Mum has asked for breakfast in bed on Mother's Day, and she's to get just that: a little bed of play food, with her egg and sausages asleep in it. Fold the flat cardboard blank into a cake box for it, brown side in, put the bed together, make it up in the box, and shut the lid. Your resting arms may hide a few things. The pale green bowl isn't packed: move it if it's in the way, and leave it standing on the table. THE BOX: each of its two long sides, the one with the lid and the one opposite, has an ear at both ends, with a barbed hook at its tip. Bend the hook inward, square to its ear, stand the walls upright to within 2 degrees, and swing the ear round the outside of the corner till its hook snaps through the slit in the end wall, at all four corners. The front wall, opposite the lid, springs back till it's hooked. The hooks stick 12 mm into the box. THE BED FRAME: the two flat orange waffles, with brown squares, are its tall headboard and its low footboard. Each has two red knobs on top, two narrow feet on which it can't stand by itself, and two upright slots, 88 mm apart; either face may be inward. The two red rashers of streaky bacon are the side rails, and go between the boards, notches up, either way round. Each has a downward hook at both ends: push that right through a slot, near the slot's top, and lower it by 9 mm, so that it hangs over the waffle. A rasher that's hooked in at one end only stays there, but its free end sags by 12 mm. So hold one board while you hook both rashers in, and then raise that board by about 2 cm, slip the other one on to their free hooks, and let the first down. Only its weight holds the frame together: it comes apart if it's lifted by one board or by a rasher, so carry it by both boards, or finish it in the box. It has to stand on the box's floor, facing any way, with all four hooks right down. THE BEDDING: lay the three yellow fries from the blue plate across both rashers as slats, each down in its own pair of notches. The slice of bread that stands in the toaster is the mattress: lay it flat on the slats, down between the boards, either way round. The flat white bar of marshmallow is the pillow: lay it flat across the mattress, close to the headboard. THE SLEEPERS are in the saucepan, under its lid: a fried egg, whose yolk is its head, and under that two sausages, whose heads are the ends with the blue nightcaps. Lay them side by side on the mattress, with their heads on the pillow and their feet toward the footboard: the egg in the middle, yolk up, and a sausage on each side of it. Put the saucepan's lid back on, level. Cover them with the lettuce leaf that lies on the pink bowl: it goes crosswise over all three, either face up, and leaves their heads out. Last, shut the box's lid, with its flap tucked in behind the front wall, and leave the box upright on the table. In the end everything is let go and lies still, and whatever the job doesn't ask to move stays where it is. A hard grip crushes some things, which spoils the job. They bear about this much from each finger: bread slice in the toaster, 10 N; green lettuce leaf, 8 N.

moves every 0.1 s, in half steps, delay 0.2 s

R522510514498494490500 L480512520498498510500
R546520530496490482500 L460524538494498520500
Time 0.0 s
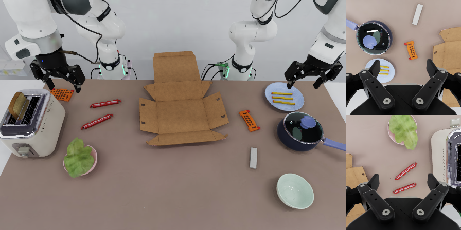C554 R413640372496600494401497513088e409591495 L611637377501600500400501500088e611592494

R552524536496488478500 L454528546492498522500
R554536546498488480500 L456542556492496520500
R556546552498488482500 L458554564494496518500
R560558552498488482500 L454566566496496518500
R548548544498490486500 L464554554496496514500
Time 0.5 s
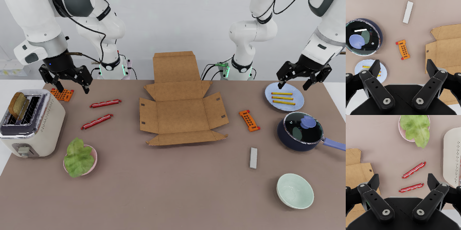C554 R420644375506600494401506509088e409590497 L605642380492600499400492499088e610591498

R546550546500490488500 L462558552496496514500
R550554546500490486500 L458562550496498514500
R556560548500490484500 L450570552498498514500
R546546540498492488500 L460556544496498512500
R546548542498492488500 L460556546496498512500
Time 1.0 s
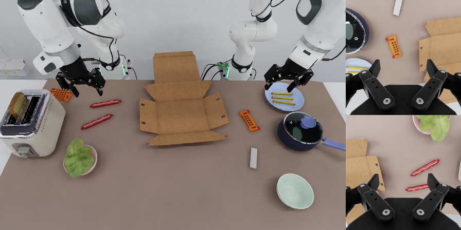C554 R430657381515599497401515503088e410589502 L597655389483599501401483497088e610590508

R548550544498492488500 L458558548496498512500
R554558548498492486500 L452566552496498512500
R544546540498494488500 L460552544494498510500
R544548542498494488460 L460554546494498510460
R548550544498492488460 L458556548494498512460
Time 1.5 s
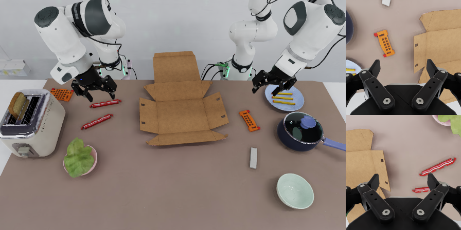C554 R437667385520598500402520500088e410589504 L591666394478597502403478496088e610590512

R554556546498492486460 L454564552494498512460
R544544540498494488460 L464550544494498510462
R542546542496494488475 L464554546494498510477
R544548542496494488485 L460556546494496510486
R550556546496494486500 L456564550494496512500
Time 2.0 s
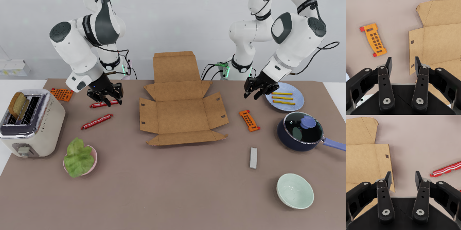C554 R445680391527596502404527497036e411589505 L584678402472596502404472494036e609590517

R542542540496494490500 L464550542494498510500
R542544540496494490500 L464552544494498510500
R544548540496494488500 L464554544494496510500
R548554540498494488500 L460560546494496510500
R540544536498496490500 L466550540492496508500
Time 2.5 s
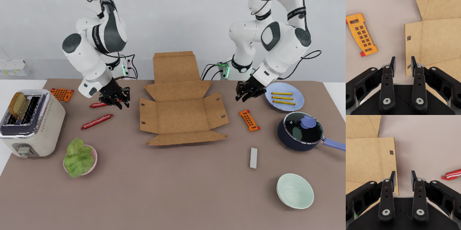C554 R453691397532595504406532494032e411589506 L577690408466594503406467492032e609590519

R536542528498496490500 L470544534492496508500
R532536520496496490500 L476536528490496506500
R530536516496496492500 L478532524490496506500
R528534512496498492500 L480526522490496506500
R528530508498498494500 L482520520490496506500
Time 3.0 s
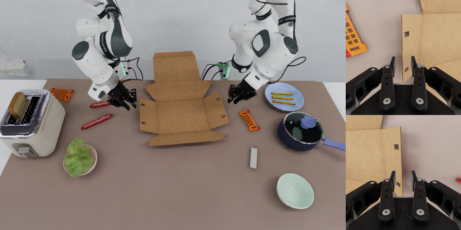C554 R457698402536593505407536492032e412589506 L572699412463593501407463491032e609590520

R524526506498498494500 L486516518492496504500
R524522504498498494500 L488512516492498504500
R522520502498498494500 L488510514492498504500
R522520502498498494500 L488508512492498504500
R522520502498498494500 L488510512492498504500
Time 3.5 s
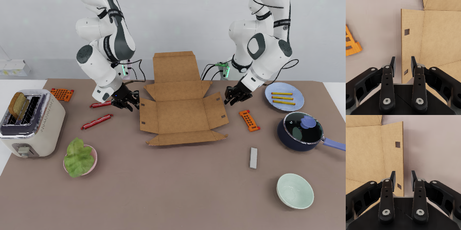C554 R460703404537593505408538492032e412589505 L570705415461592499409461489032e609590520

R520516502498498494500 L490506510492498502500
R516512500498498494500 L492502508492498502500
R514506500 L494498506492498502500
R512504498 L494496506494498502500
R512504498 L494494506494500502500
